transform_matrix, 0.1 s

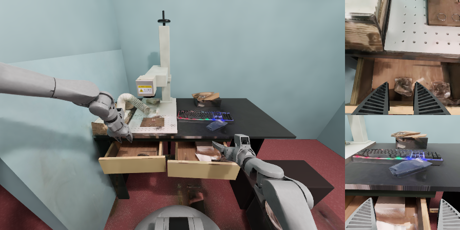R 423 -270 9, 91 0 -41, 0 -100 0, 119. L 455 307 1, 40 2 -92, 5 -100 0, 48. Base. Camera -121 26 510, 87 0 -50, 0 -100 0
right matrix: 0.408 -0.001 0.913 0.423 0.003 -1.000 -0.002 -0.270 0.913 0.004 -0.408 0.009; gripper: 0.119
left matrix: 0.916 0.054 0.397 0.455 0.049 -0.999 0.024 0.307 0.398 -0.003 -0.917 0.001; gripper: 0.048
base: 0.000 0.000 0.000

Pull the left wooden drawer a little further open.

right matrix: 0.410 -0.001 0.912 0.423 0.004 -1.000 -0.003 -0.270 0.912 0.004 -0.410 0.009
left matrix: 0.920 0.060 0.387 0.453 0.056 -0.998 0.024 0.309 0.388 -0.001 -0.922 -0.006; gripper: 0.050
base: 0.000 0.000 -0.001
